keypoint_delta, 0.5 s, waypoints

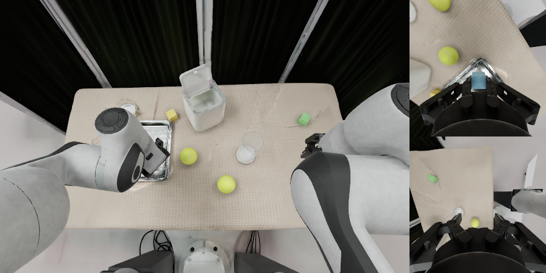R 251 541 126, 2 100 -1, -3 -1 -100, 85. L -188 734 217, 3 100 2, -65 3 -76, 32. Camera 853, -1 92 39, 100 1 0

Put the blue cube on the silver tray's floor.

L460531625526498514461501476
